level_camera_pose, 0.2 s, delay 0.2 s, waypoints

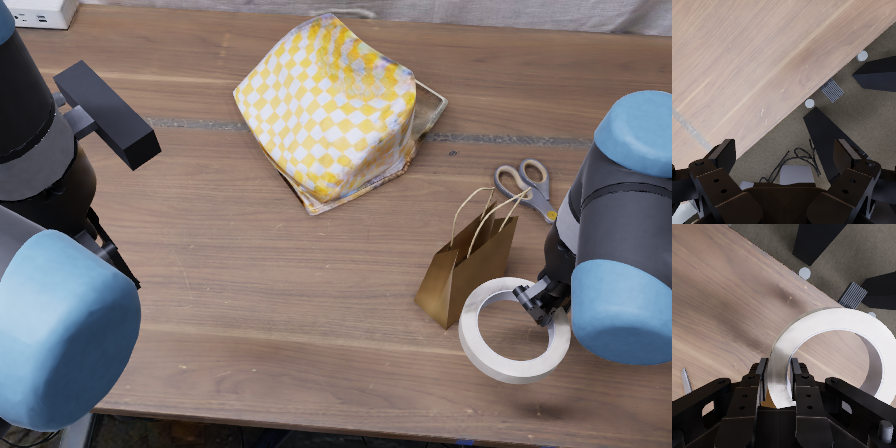R 236 681 331, 0 100 -1, -88 0 -47, 19. L -210 521 297, 1 100 4, 68 2 -73, 85. Camera 847, 0 84 54, 100 0 0
R559670333500600499412500453019 L447630324501600504568502427085

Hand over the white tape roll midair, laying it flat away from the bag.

R554643323500600499414500449000
